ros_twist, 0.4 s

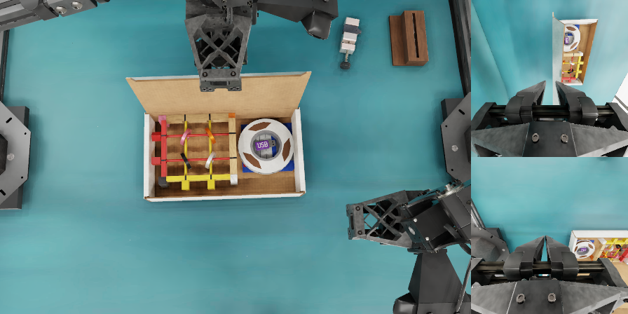R -133 -215 142, 1 0 -100, -1 100 0, 0. L 80 17 258, 2 -2 -100, -100 0 -2, 19. Camera -166 4 766, 21 0 -98, -2 -100 0

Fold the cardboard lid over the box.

right_twist: {linear: {x: 0.000, y: 0.000, z: 0.000}, angular: {x: 0.00, y: 0.00, z: 0.00}}
right_gripper: {position: 0.000}
left_twist: {linear: {x: -0.105, y: 0.002, z: -0.042}, angular: {x: 0.01, y: 0.00, z: 0.00}}
left_gripper: {position: 0.019}
